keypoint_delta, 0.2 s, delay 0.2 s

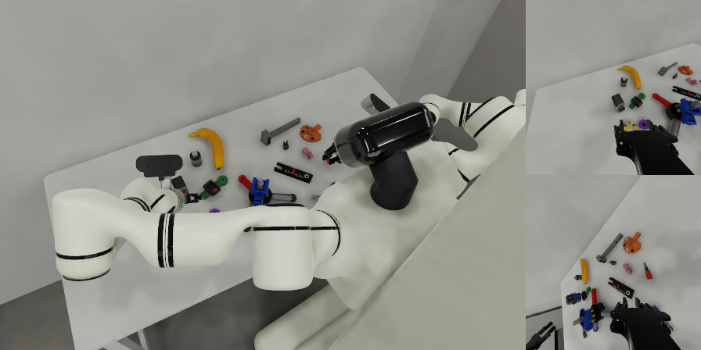R 206 931 682, -63 77 13, 77 64 -7, 23. L -209 873 508, -2 85 53, 100 -2 6, 58. Camera 1035, 0 83 56, 100 0 0

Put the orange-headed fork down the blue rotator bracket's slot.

R510515479499494512484490490 L487512492504499502504498507
